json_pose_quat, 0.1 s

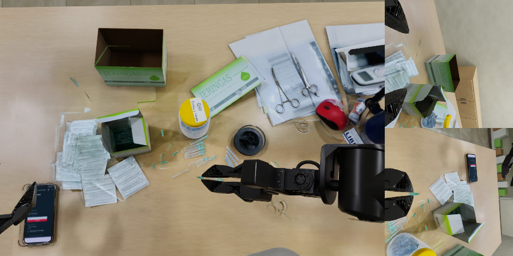R 285 17 170, 7 76 -64, 100 -9 1, 5. L 283 449 199, 88 -38 -28, -41 -91 -5, 92. Camera 207 46 967, 24 1 -97, 4 -100 0
{"right": {"position": [0.285, 0.017, 0.170], "rotation": [0.282, -0.668, -0.613, -0.314], "gripper": 0.005}, "left": {"position": [0.283, 0.449, 0.199], "rotation": [0.105, 0.779, -0.184, 0.590], "gripper": 0.092}}

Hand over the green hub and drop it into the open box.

{"right": {"rotation": [0.283, -0.667, -0.614, -0.314], "gripper": 0.000}, "left": {"position": [0.309, 0.432, 0.220], "rotation": [0.115, 0.768, -0.240, 0.583]}}
